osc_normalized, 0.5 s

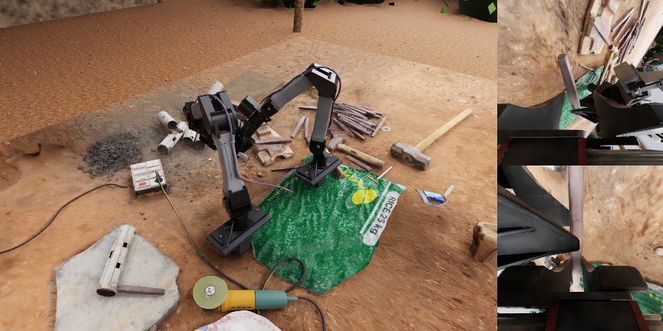R 259 10 196, 28 64 -72, -5 -74 -67, 18. L 332 1 213, 0 -71 -70, -10 -70 71, 61. Camera -538 734 966, 56 -56 -61, -71 -71 0

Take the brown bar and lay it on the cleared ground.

[0.001, 0.002, 0.000, 0.000, 0.000, 0.000, 1.00, 0.002, 0.012, 0.011, 0.009, -0.010, -0.001, -0.38]
